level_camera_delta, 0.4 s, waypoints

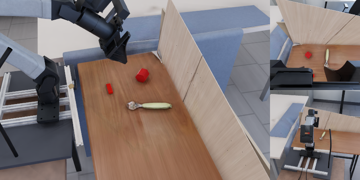R -47 531 719, 72 67 19, 25 1 -97, 73. Camera 705, 0 70 72, 100 0 0

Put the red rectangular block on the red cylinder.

R438584503497500506500
